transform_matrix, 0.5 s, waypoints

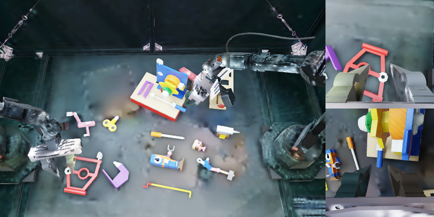R 161 -121 83, -19 42 -89, 85 -38 -36, 32. L -73 274 58, -50 -15 -85, -15 98 -9, 39. Camera -313 -21 961, 45 -1 -89, -1 -100 1
right matrix: 0.492 0.849 -0.194 0.161 0.825 -0.383 0.416 -0.121 0.279 -0.364 -0.889 0.083; gripper: 0.032
left matrix: -0.854 -0.152 -0.497 -0.073 -0.087 0.984 -0.153 0.274 0.513 -0.087 -0.854 0.058; gripper: 0.039

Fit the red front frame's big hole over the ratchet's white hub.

right matrix: 0.538 0.817 -0.209 0.160 0.807 -0.427 0.409 -0.123 0.245 -0.388 -0.888 0.077
left matrix: -0.847 -0.166 -0.505 -0.074 -0.114 0.985 -0.132 0.277 0.519 -0.054 -0.853 0.046; gripper: 0.040
